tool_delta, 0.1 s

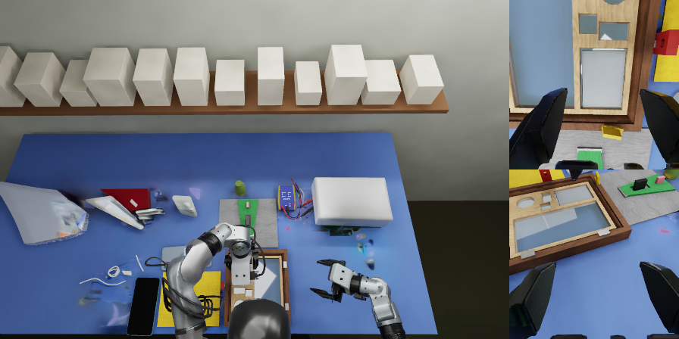R 177 1001 170, -81 50 29, 34 1 94, 75. L -45 1018 198, 0 97 -25, -100 0 -1, 62. Camera 1095, -1 89 46, 100 1 0

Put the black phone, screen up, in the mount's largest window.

R500500500500500500501 L503503501499500501499
